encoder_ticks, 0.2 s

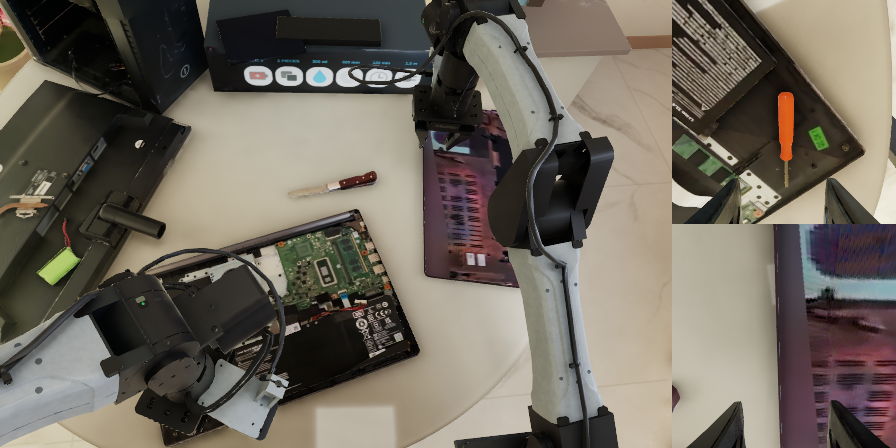R joints 7 150 153 -93 0 18, 484 -249 73, -2 1 -100, -18 -98 0, 42. L joints -58 82 58 -68 0 57, 119 116 94, 0 1 -100, -90 44 1, 41. Camera -1 0 713, 47 -10 -88, -10 -99 5
2128,3758,3788,984,2045,2249,42,1384,2977,2713,1280,2047,2700,41

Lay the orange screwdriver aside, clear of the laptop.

2129,3754,3774,991,2043,2249,42,1384,2977,2713,1280,2047,2700,42
